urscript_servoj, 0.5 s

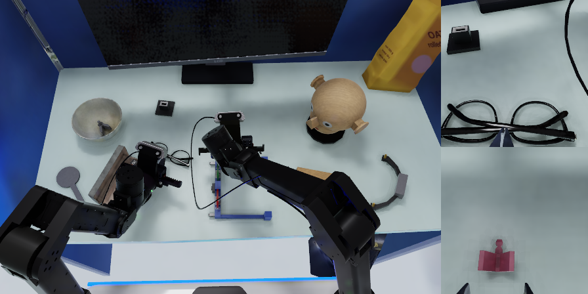R joints 41 118 76 -10 27 30, 437 -44 56, 71 -2 -71, -1 -100 2, 41. L joints -21 104 28 53 -1 -1, 390 145 49, 85 -33 -42, -36 -93 1, 0. Camera -4 -5 864, 46 -1 -89, -2 -100 0
servoj([0.7137, 2.0517, 1.3183, -0.1830, 0.4795, 0.5291]) # right
rq_move(136) # right
servoj([-0.3645, 1.8107, 0.4802, 0.9228, -0.0128, -0.0153]) # left
rq_move(255) # left

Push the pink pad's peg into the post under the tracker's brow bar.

servoj([0.7140, 2.0511, 1.3209, -0.1739, 0.4693, 0.5333]) # right
rq_move(138) # right
